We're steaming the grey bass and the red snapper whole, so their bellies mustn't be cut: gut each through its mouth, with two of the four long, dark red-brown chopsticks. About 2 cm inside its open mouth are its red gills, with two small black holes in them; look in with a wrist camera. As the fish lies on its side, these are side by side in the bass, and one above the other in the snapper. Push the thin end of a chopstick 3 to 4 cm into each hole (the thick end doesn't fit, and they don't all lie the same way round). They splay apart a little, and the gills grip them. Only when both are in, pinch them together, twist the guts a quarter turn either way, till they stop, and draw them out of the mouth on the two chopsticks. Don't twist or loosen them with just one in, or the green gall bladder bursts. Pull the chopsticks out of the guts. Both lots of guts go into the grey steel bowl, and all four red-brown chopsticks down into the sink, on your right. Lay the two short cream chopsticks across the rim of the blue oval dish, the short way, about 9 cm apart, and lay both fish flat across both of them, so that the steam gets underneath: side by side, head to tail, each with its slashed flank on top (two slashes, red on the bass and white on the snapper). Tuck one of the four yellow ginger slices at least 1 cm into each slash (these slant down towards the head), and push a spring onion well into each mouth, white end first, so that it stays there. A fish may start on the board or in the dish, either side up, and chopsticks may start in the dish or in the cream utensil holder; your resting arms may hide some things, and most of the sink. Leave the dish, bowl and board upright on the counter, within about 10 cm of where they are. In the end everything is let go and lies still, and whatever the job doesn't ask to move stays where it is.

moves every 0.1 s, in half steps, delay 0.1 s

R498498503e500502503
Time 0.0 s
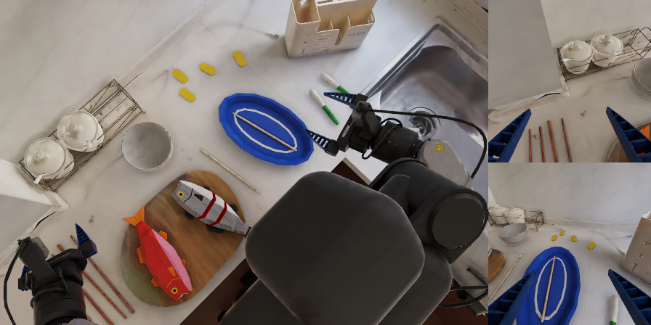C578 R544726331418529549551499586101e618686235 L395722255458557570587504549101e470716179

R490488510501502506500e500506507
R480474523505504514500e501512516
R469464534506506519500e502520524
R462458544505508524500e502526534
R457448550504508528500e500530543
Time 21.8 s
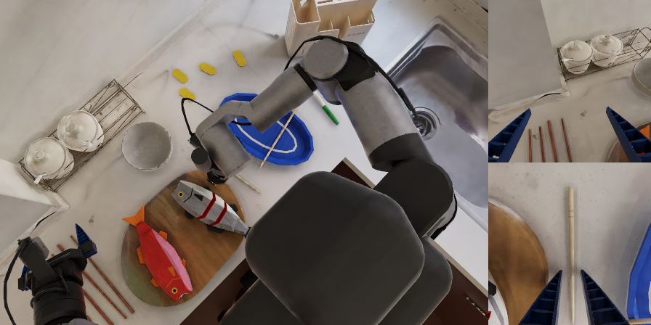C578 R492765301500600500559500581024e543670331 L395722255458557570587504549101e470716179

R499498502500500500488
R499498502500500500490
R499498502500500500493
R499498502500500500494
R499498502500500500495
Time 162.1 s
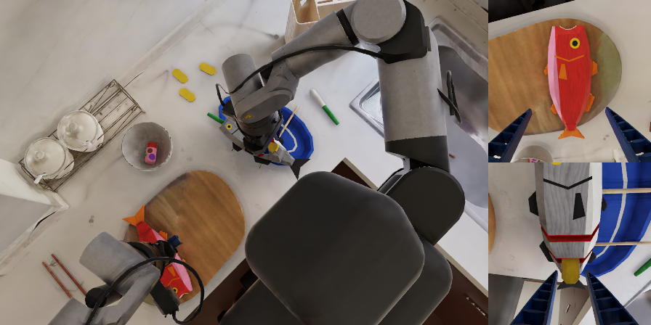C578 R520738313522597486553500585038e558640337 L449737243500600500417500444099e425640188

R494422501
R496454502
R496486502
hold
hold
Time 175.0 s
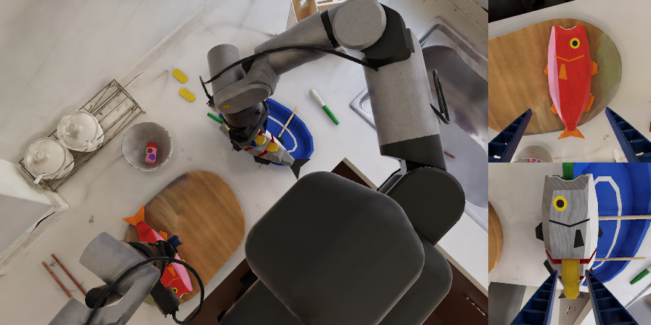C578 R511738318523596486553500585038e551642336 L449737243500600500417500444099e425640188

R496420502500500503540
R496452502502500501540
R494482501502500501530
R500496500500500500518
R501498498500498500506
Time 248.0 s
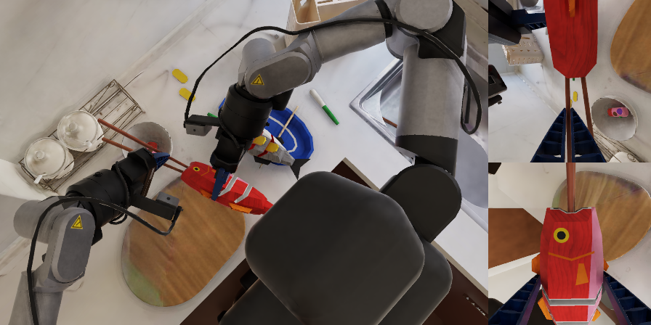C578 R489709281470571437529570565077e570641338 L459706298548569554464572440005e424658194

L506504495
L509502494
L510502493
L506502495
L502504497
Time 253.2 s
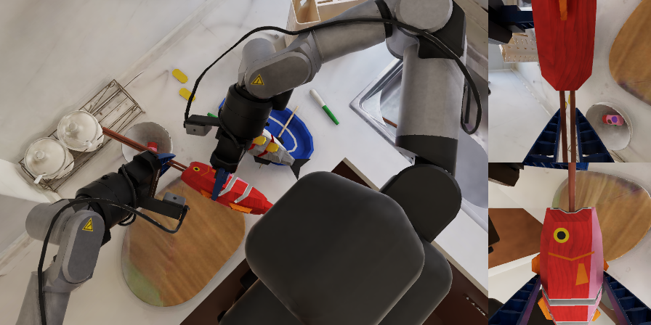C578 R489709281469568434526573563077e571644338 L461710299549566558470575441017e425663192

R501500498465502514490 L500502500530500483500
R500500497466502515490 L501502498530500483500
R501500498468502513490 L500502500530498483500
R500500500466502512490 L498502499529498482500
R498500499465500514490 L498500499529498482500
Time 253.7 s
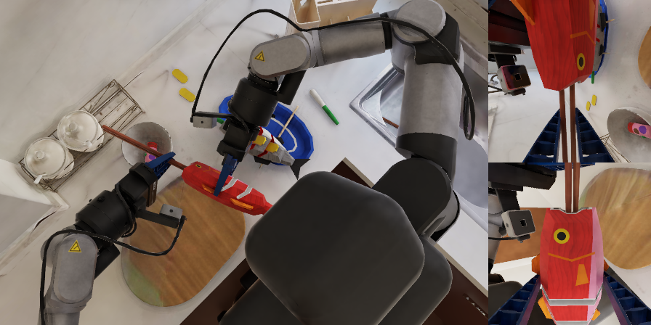C578 R489708281461541417515591538077e576657338 L461709299557538573481592466017e430677183

R498500499465500514490 L498502499530498483500
R500500500465502514490 L498500499532498481500
R498500499466502515490 L498500499532500481500
R498500499466500515490 L498500499532500481500
R500498500465500514490 L498498499530498483500
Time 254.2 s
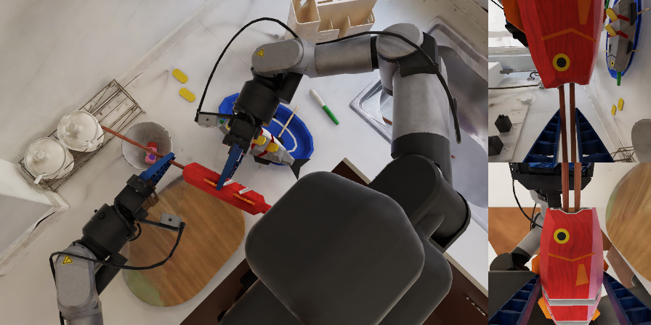C578 R489708281458512410502599512077e575670336 L461708299561510579494600493017e439693180

R500498500480500507490 L498500499517498488500
R498500499493500502490 L498504499504500495500
hold
hold
hold
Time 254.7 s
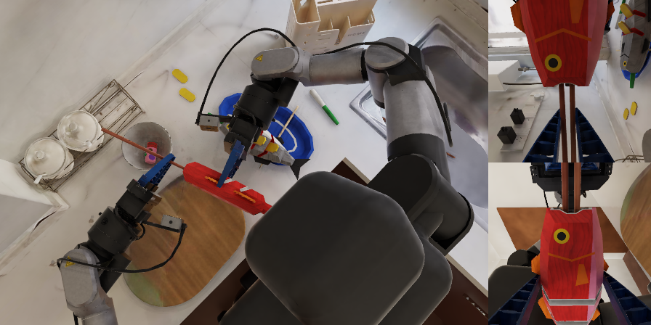C578 R489708281458499409497600500077e573677334 L461708299561498580500600503017e444700183

R507496498 L489498504
R512498494 L480498510
R516498492 L472500514
R517498490 L470500513
R513498492 L478498509
R512500494 L481498508
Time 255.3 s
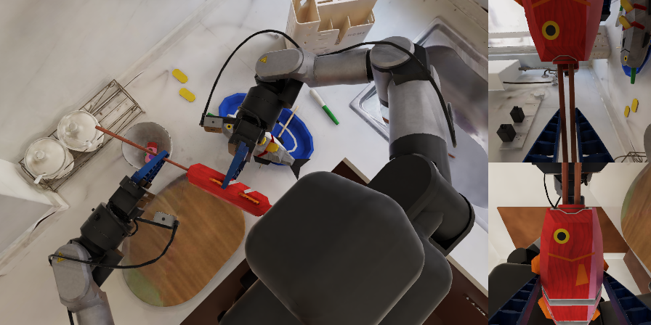C578 R491708280458499409497600500077e575677334 L457708301561498579500600503017e443699186

R512500494 L481500508
R512500494 L481500508
R512498494 L483498510
R510498493 L483498510
R509500494 L484498508
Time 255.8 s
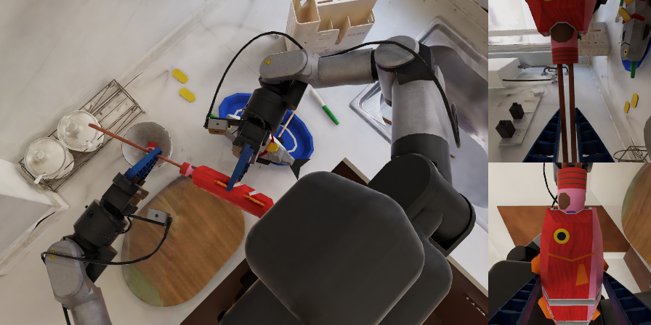C578 R494708278458499409497600500077e578676334 L453708303561498579500600503017e442699189

R509500494 L485498506
R509500494 L488498506
R508500496 L488498506
R508500496 L488498506
R508500496 L488498506
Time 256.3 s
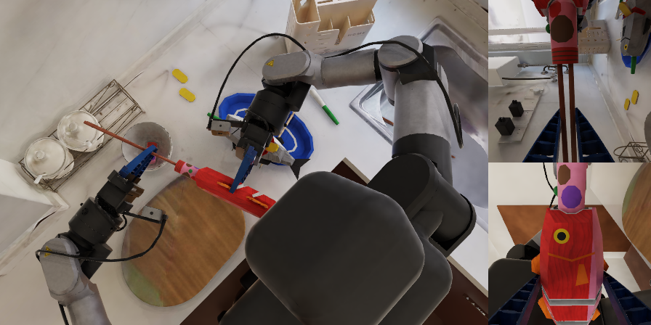C578 R495708278458499409497600500077e579676334 L451708304561498579500600502017e441698191

R505500496 L491496506
R505500496 L492496504
R504500498 L493496502
R504500498 L492498504
R505500496 L491498506
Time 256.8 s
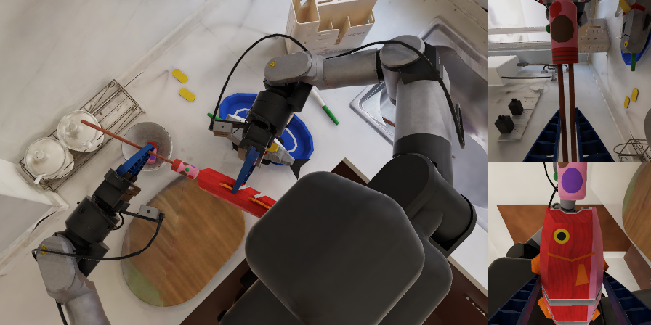C578 R496708277458499409497600500077e580675334 L449708305561498579500600502017e441698193

R505500496 L491496506
R505500496 L492496504
R507500498 L492496504
R507500498 L492498504
R505500496 L491496506
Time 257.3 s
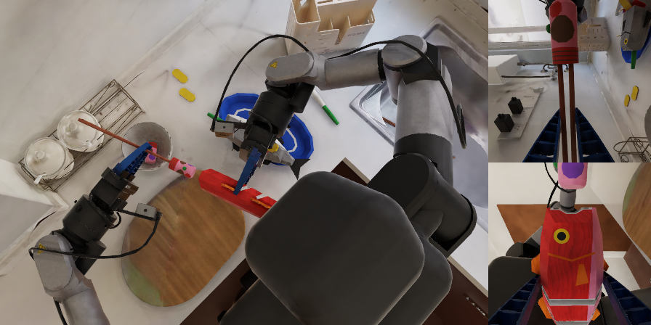C578 R497708277458499409497600500077e581675334 L448708306561498579500600502017e440697194

R505500496 L492496504
R504500498 L495496504
L496498502
hold
hold
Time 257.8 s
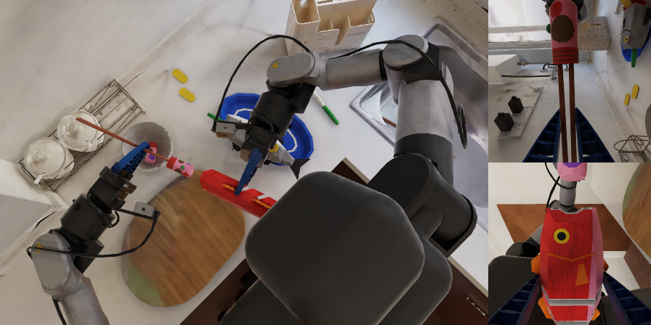C578 R498708277458499409497600500077e581674334 L447708306561498579500600502017e440697195

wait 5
R504502498504498501490e502496501
R512506494515492506490e498484506
R525512494529482514490e490468513
R537520498543470522490e484452518
R546526509557462528490e481440518
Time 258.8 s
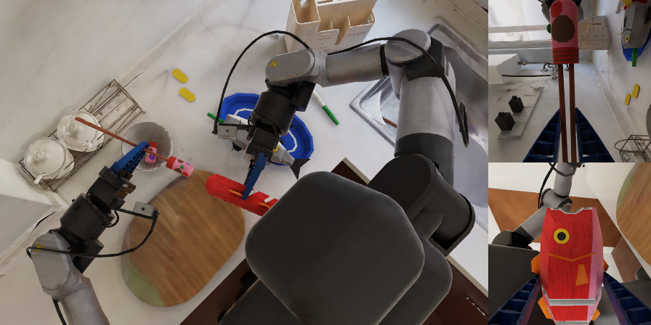C578 R503711275469513406486597518077e580668335 L447708306561498579500600503017e440697195

R550532527563456532490e484426518
R554534551569450534490e486418515
R552534577574448535490e493412510
R544524601575444536490e500410503
R540514620576444532490e508412496
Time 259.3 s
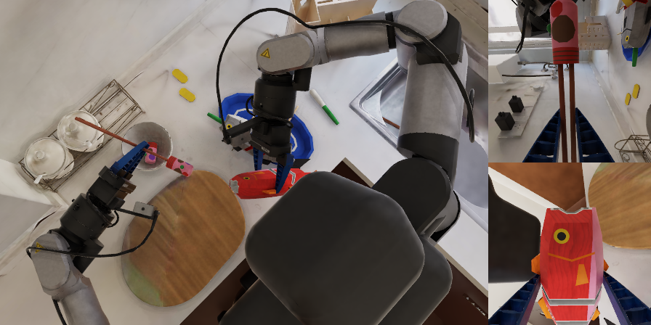C578 R518721290498565424442561554077e578650338 L447708306561498579500600503017e440697195

R528498633574446531490e514416491
R520484640570448527490e521424486
R512470637566450522490e523434482
R505460626561456518490e524446481
R500454610551464516490e526456482
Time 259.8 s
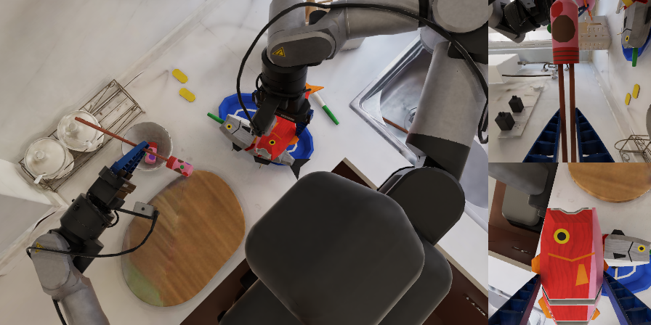C578 R524718325504597477409513540077e582632335 L447708306561498579500600503017e440697195

R497454590542472511490e522466484
R497462568532480507490e517478488
R496474539519488504490e510488493
R497488518508496503490e505494496
R498496509
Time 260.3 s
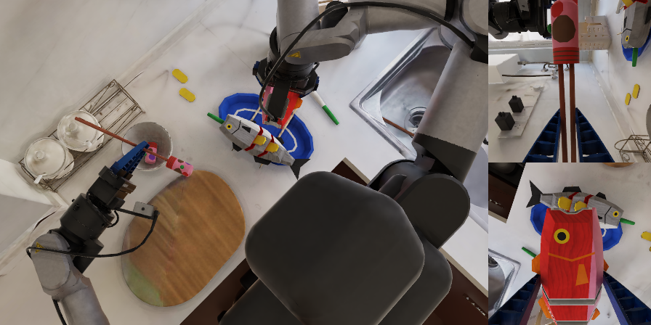C578 R524711338500600499404501527077e586627333 L447708306561498579500600503017e440697195

R498498506
R496498505
R495498506
R495498506
R496496505
R496498505
R496498505
R496498505
R496498505
R496498505
R496498505
R498498503
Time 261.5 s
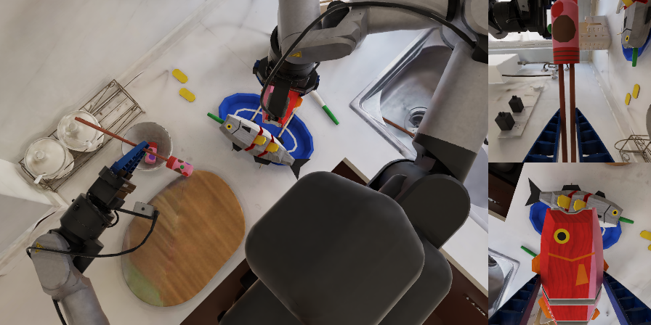C578 R524710339500600500404500526077e587626333 L447708306561498579500600503017e440697195

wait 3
R499502502500496500490e499500502
R499508504500490500490e499502502
R501518506501484498490e498506503
R504528505501476498490e496510505
R502536504500466500490e498514506
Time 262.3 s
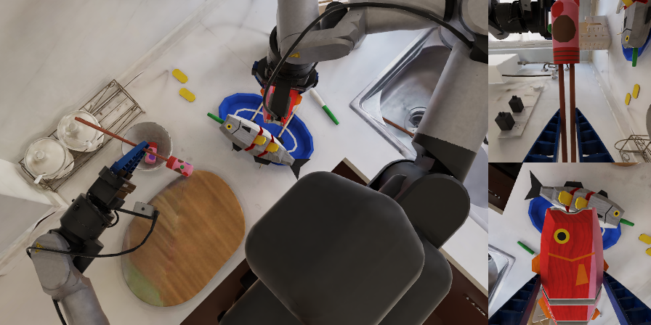C578 R523713340500600501401500514077e586627333 L447708306561498579500600503017e440697195

R502542504501460498490e498516506
R505548504501456498490e495518506
R504552501501452498490e497520508
R507554500500450497490e497522508
R508556496498448499490e497524508
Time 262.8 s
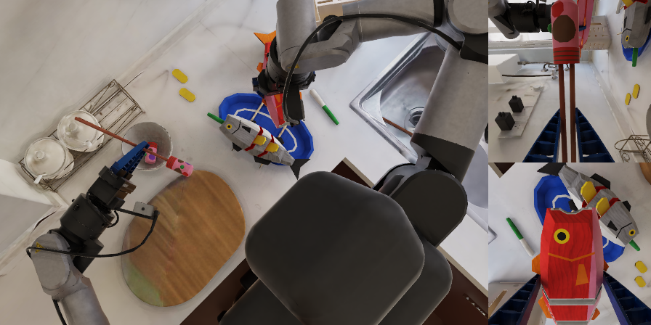C578 R523725342499600503405500470077e585632335 L447708306561498579500600503017e440697195

R510556497498450499490e500524507
R510556493500448497490e498524506
R510552490500450497490e498522506
R511548488498454499490e502520504
R511544488497458500490e503520502
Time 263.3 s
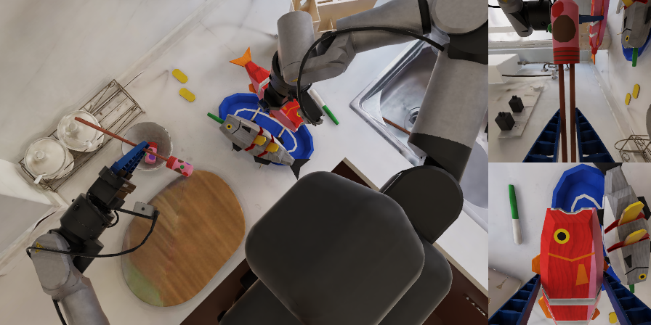C578 R524738341498600503429501430077e585637336 L447708306561498579500600503017e440697195

R511538488498464499490e503518502
R510532487498470499490e500514503
R506524489497478500490e502510501
R508516493500488500490e502506501
R505508496e502504501
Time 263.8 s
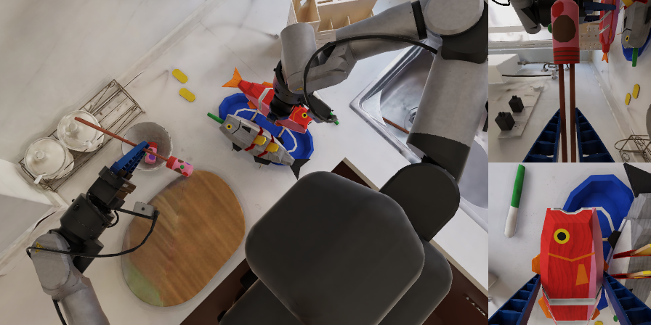C578 R526744340498600502448501414077e585640337 L447708306561498579500600503017e440697195

R504502495
hold
hold
hold
R501514498
R501526498
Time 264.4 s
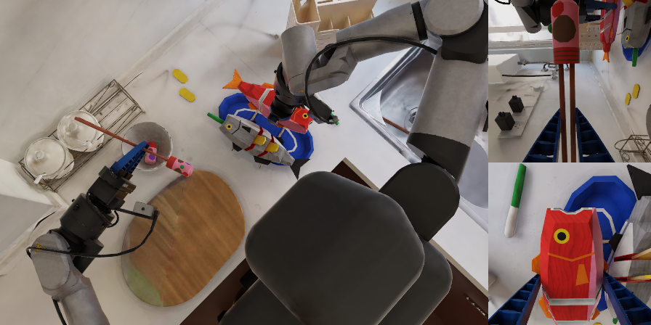C578 R526745339498600502449501414077e585641337 L447708306561498579500600503017e440697195

R501528498
R503528500
R501528498
R501524498
R501518498
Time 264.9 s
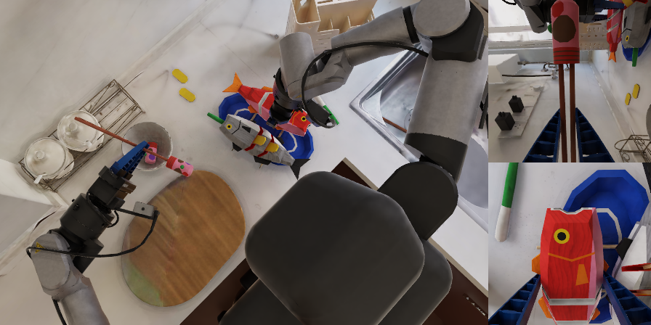C578 R526752339498600502449501414077e583644337 L447708306561498579500600503017e440697195

R503514500
R501508498498500499514
R500504500500500500510
R500502500500500500508
hold
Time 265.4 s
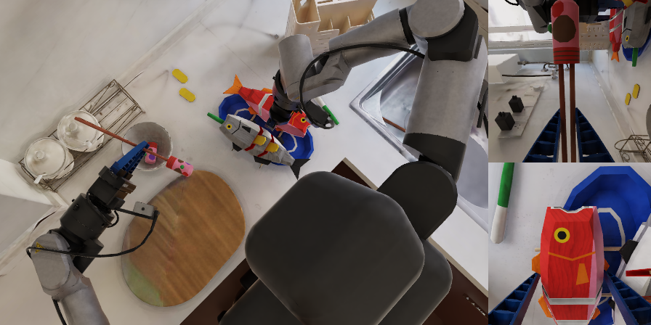C578 R526753339498600502449501414087e583644337 L447708306561498579500600503017e440697195

R502502497
hold
R503468500
R503434500
R496418502
R494418501
R496418502502498501460
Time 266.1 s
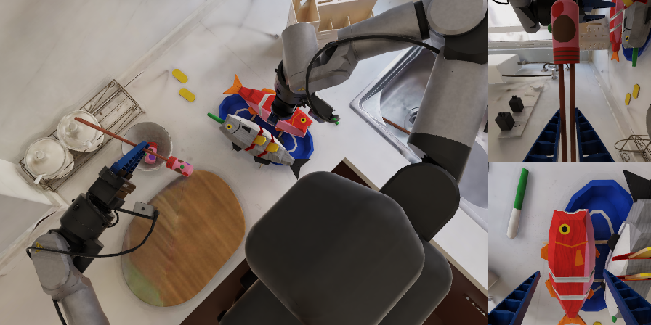C578 R527739339499600501449501414087e587639336 L447708306561498579500600503017e440697195

R496416502502498501460
R496450502499500502471
R496484502500500503491
hold
hold
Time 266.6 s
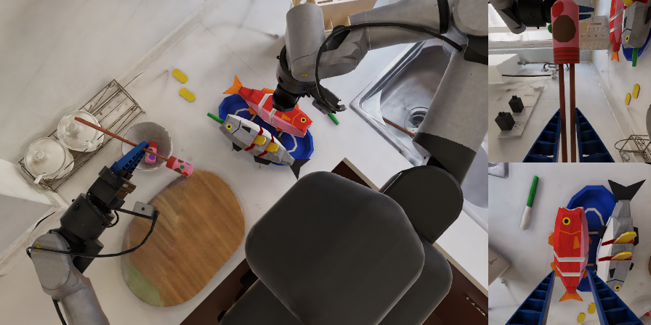C578 R526728339498600502449500414045e590634334 L447708306561498579500600503017e440697194

hold
hold
L548502479504512498500e507508488
L654500425512540491500e522522461
L726494372518560483500e533532442
L686488379515550484500e530526450
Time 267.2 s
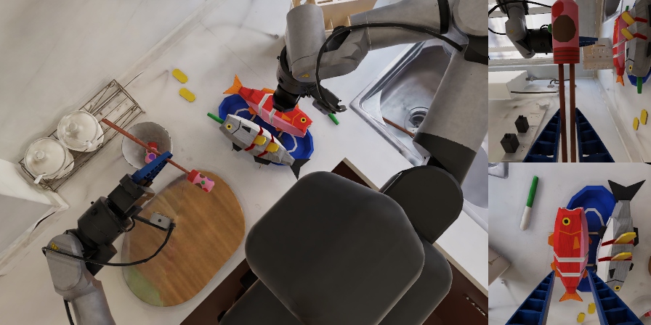C578 R526728339498600502449500414045e590634334 L473706293578488562507599511017e443699191

L581492438506524492500e514512475
L516498485501506498500
hold
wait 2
R497500498497500500500e496504502
R488504493490502500500e491510506
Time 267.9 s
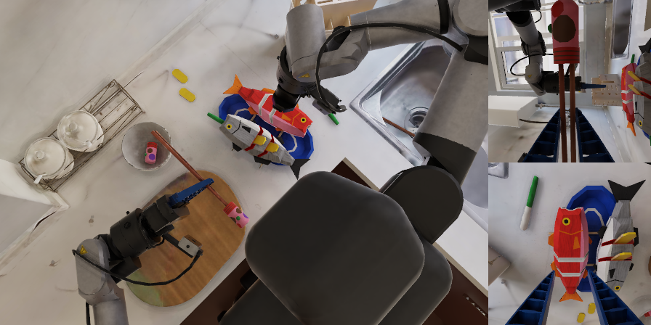C578 R526728339497600501449500414045e589636335 L483705285583483553512598513017e446702186

R476510482480504503500e486522509
R462512474470506507500e484536511
R452510467462508511500e483548512
R444506465457510518500e487556510
R437500468452514524500e492564507
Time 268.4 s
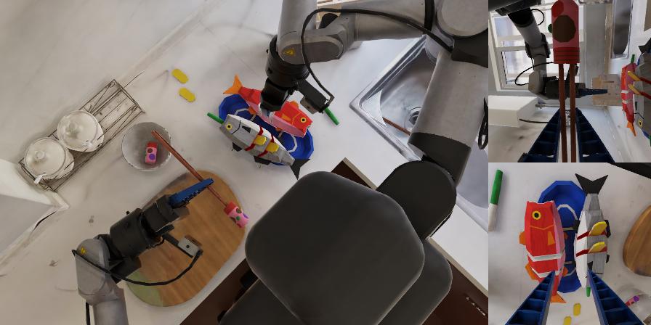C578 R515729332487596474447471420045e587644336 L483705285583483553512598513017e446702186

R436492475451518528500e498570503
R440486487454520531500e504570498
R450482500457522530500e508566493
R462482511464524528500e512556491
R475486516473520522500e512542491
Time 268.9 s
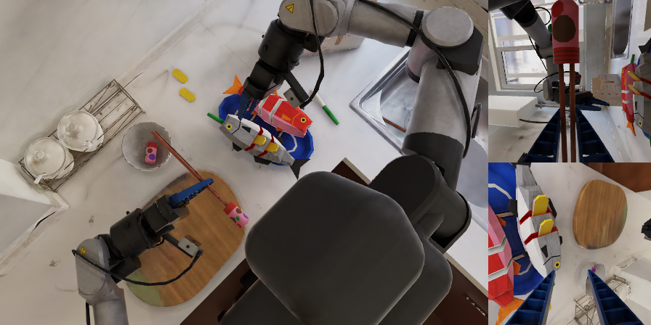C578 R500724330456572446450431448045e587658337 L483705285583483553512598513017e446702186

R488492513485512514500e508528493
R496498505494506505500e504512498
hold
hold
hold
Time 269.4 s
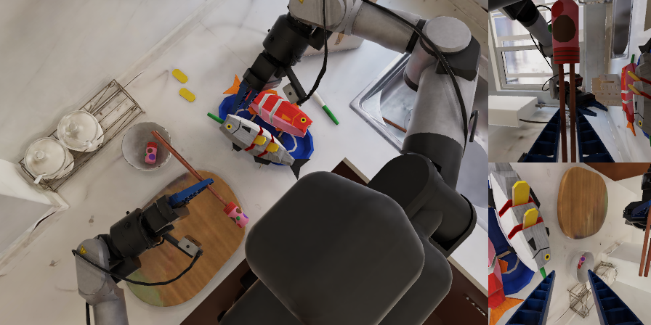C578 R498723332449565444452425456045e587664335 L483705285583483553512598513017e446702186

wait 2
R470486447485492514500e488522499
R408442336454478541500e463566492
R382390264430470560500e446600482
R419390312438478549500e454584478
R468448419472492521500e480540487
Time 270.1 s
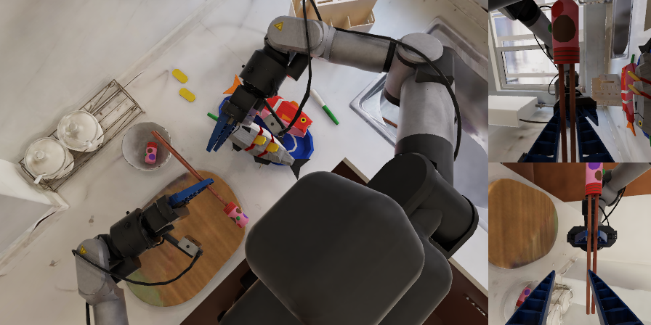C578 R480705295446520419486402485045e581675333 L483705285583483553512598513017e446702186

R494490485495498504500
hold
hold
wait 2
R496502492
R492506484
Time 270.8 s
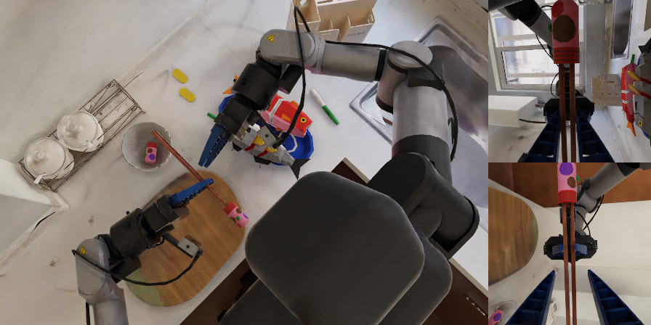C578 R479704293446517418488402487045e579679332 L483705285583483553512598513017e446702186

R492508481
R494506485
R492506487
R492504487
R494504488
